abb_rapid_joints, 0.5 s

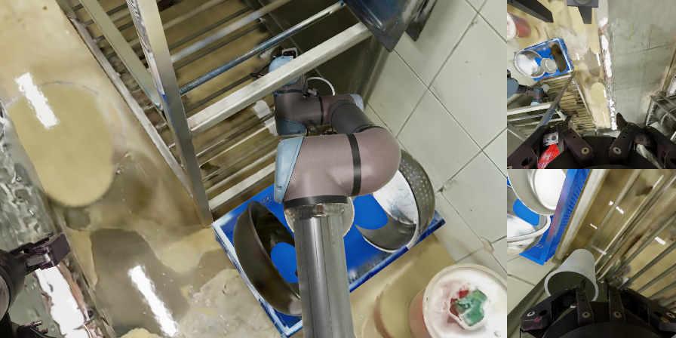R joints 77 -9 57 -157 -103 -332, 855 -343 291, 27 -31 -91, 68 73 -5, 40. L joints 72 -126 111 -103 -80 -16, 381 284 984, 49 2 -87, -3 100 0, 87. Camera 142 26 1682, 34 -11 -93, -30 -95 0
T_ROB_R: MoveAbsJ [77.2,-9.0,57.3,-157.5,-103.4,-332.2], vmax, fine, tool0;
T_ROB_R: g_MoveTo 40.2;
T_ROB_L: MoveAbsJ [72.3,-125.8,111.2,-103.3,-80.5,-16.4], vmax, fine, tool0;
T_ROB_L: g_MoveTo 87.3;

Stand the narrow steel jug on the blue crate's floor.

T_ROB_R: MoveAbsJ [77.0,-7.5,55.7,-157.5,-103.3,-332.4], vmax, fine, tool0;
T_ROB_R: g_MoveTo 40.1;
